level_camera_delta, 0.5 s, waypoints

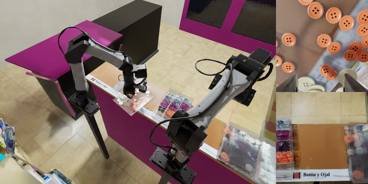R 368 504 420, 29 87 39, 80 0 -60, 98. L -42 772 638, 5 100 1, -7 1 -100, 45. Camera 827, 0 76 65, 100 0 0

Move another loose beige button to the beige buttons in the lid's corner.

R500500500 L551511566500485501501
